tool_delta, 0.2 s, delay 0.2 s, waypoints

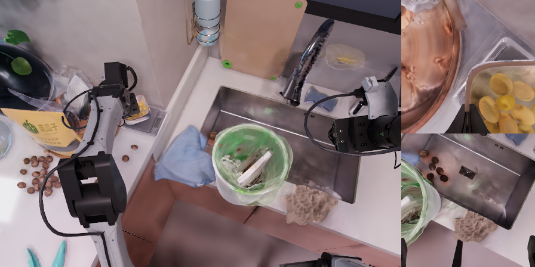R 325 527 265, -4 89 45, 99 -2 12, 98. L -276 748 460, -25 89 37, 92 10 38, 2. Camera 842, -2 89 45, 100 2 0

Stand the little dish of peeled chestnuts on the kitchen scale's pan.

R500500500500500500501 L484510534499500500498
